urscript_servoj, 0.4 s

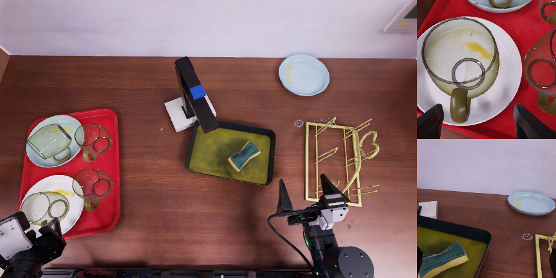R joints 0 2 0 -4 -7 -1, 246 -222 181, 99 14 -9, 14 -99 2, 95. L joints 76 39 26 -45 33 37, 132 404 122, 63 32 -71, 47 -88 2, 56. Camera 149 -1 707, 36 1 -93, 2 -100 0
servoj([0.0017, 0.0305, 0.0029, -0.0639, -0.1174, -0.0234]) # right
rq_move(1) # right
servoj([1.3267, 0.6756, 0.4525, -0.7789, 0.5683, 0.6524]) # left
rq_move(105) # left

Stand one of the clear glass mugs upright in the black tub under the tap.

servoj([1.4034, 0.7361, 0.4946, -0.8008, 0.5940, 0.7574]) # left
